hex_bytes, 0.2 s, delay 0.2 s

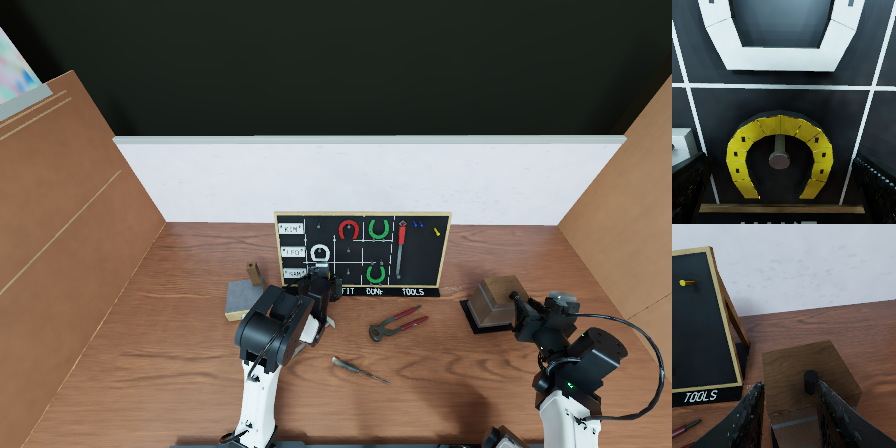R 445 620 328, 5 22 97, 99 9 -7, 32. L -63 788 519, 2 34 94, 100 0 -2, 83. Camera 849, -1 72 70, 100 2 0

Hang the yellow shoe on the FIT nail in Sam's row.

7AC86685881487479D9E68008008008008008001A2
